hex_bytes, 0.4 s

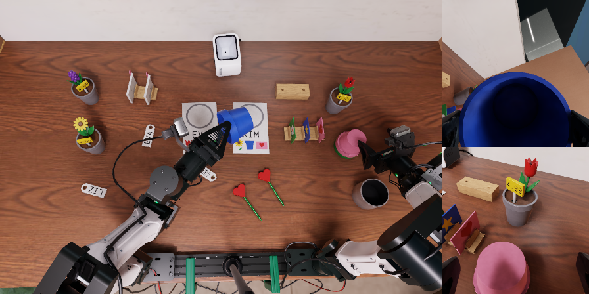R 458 792 306, -31 40 86, 93 -7 37, 91. L 23 653 273, 65 -13 75, 16 -94 -30, 82. Camera 926, 3 94 33, 100 -3 0

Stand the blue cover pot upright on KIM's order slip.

7FD80F8097F680280A00880672B89896F7499078C7
